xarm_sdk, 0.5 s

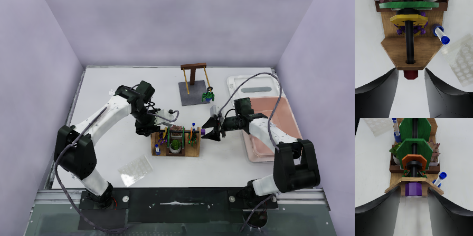R 258 -111 123, 3 94 -33, 100 -3 1, 44. L 265 129 125, -1 -36 -93, -100 4 0, 45. Camera -174 6 948, 52 0 -86, 0 -100 0
right.set_servo_cartesian([257.5, -111.4, 123.4, 178.7, -70.5, 89.4])
right.set_gripper_position(407)
left.set_servo_cartesian([265.4, 128.8, 124.6, -179.8, -21.0, -92.1])
left.set_gripper_position(410)

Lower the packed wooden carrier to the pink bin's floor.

right.set_servo_cartesian([253.8, -123.3, 147.4, 179.2, -70.5, 88.8])
right.set_gripper_position(411)
left.set_servo_cartesian([279.2, 189.6, 147.7, -179.1, -21.7, -83.9])
left.set_gripper_position(419)
